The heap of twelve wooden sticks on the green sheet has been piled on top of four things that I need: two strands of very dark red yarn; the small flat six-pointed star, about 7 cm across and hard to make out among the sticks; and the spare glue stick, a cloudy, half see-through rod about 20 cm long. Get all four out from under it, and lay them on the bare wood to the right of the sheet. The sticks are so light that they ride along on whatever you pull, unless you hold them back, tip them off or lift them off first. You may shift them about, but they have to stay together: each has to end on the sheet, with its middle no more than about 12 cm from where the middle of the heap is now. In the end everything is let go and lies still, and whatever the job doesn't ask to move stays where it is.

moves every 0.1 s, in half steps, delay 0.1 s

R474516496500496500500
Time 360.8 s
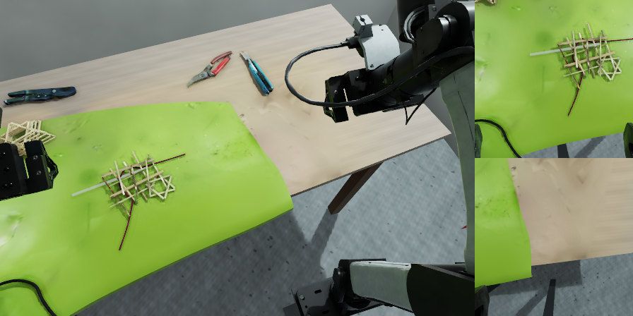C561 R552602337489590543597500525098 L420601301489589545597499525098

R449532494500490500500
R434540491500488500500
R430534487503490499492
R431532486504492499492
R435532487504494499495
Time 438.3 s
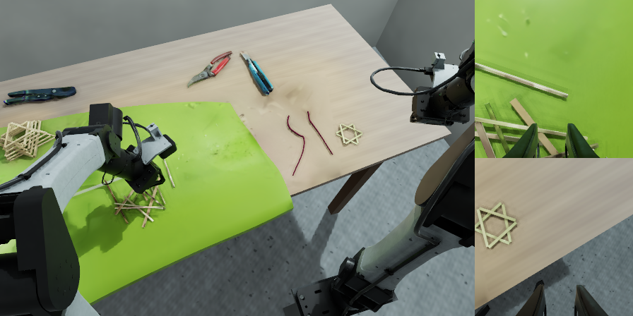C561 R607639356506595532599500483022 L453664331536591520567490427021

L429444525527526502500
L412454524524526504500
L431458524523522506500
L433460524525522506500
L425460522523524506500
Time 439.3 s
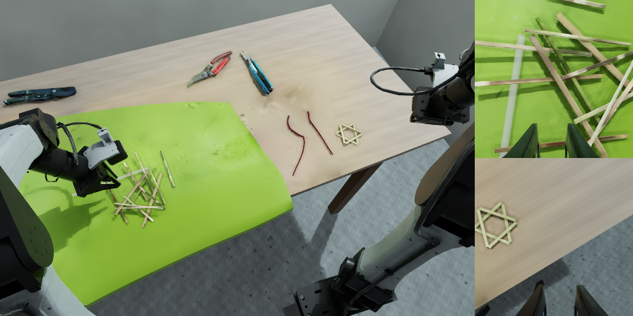C561 R607639356506595532599500483022 L428664329543589515552489415021

L420474518520518509500
L432472520522518511500
L441470520522516511500
L441470518520514511500
L442472515518512510500
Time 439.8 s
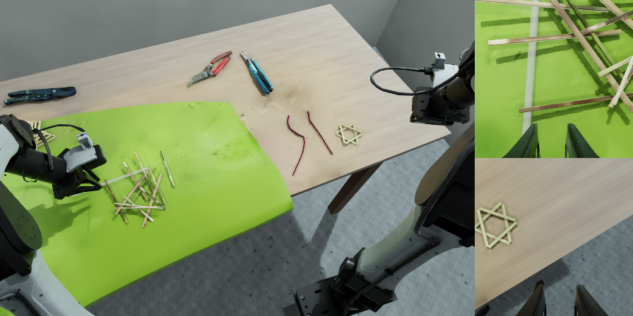C561 R607639356506595532599500483022 L416666328546588513545490411021

L451470515518510510500
L456470517517510512500
L458468518515508511500
L459468516515506511500
L457470515515506511500
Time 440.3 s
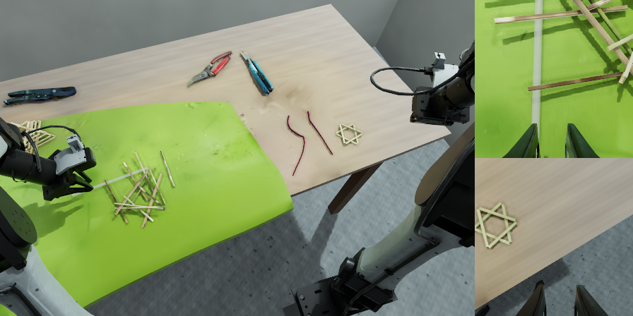C561 R607639356506595532599500483022 L411667328547588512541491409021

L456470513513506511500
L461468515513506513500
L468468515515504513500
L474466515515504513500
L474466515513502513500
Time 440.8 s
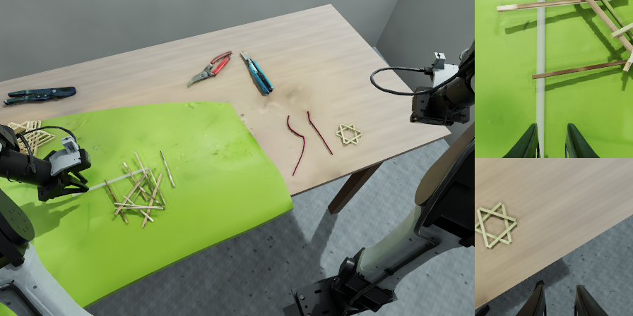C561 R607639356506595532599500483022 L409668328547587512540491409021

L474466515513502513500
L474466515513502513500
L477468513511502512500
L482472509510502509500
L489476507508502507500
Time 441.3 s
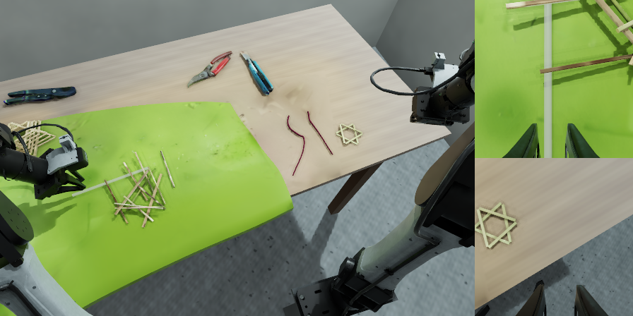C561 R607639356506595532599500483022 L407667329545588514539494408021

L494478504506500506500
L494480504505500504500
L497488503
hold
hold
